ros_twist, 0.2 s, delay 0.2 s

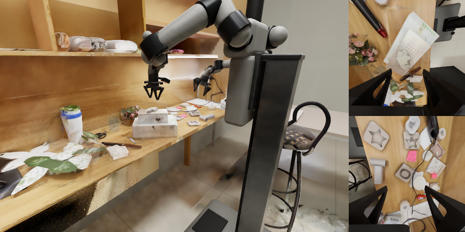R 443 -350 197, 27 16 -95, 96 -5 26, 89. L 460 106 234, 1 0 -100, -99 14 -1, 73. Camera -285 767 456, 63 -71 -33, -75 -66 0

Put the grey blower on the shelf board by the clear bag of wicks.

right_twist: {linear: {x: -0.141, y: -0.018, z: -0.169}, angular: {x: -0.14, y: 0.40, z: -0.20}}
right_gripper: {position: 0.089}
left_twist: {linear: {x: 0.000, y: 0.000, z: 0.000}, angular: {x: 0.00, y: 0.00, z: 0.00}}
left_gripper: {position: 0.074}
